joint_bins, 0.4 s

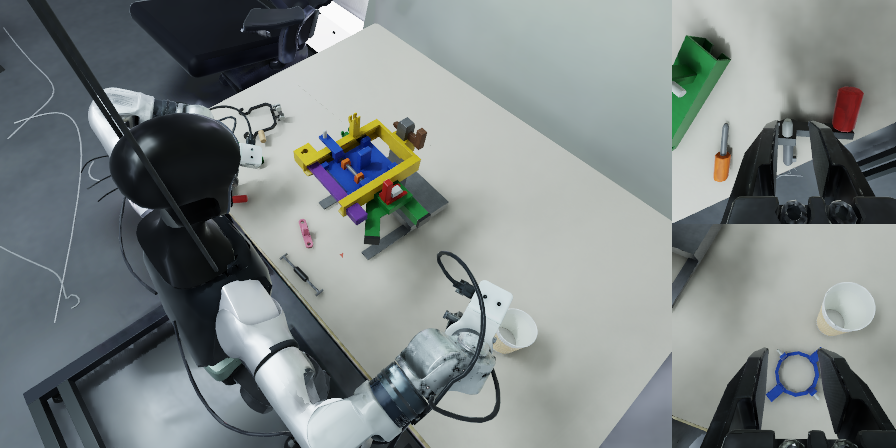R joints 19 -94 -46 3 63 59 42, 266 -335 172, 62 18 -76, 30 -95 1, 33. L joints -28 107 -33 -32 -83 60 0, 178 259 38, 17 5 -98, -60 -79 -14, 21. Camera -35 -357 824, 34 40 -85, 76 -65 0

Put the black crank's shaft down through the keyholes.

128 128 128 128 128 128 128 101 130 132 127 127 130 123 124 0
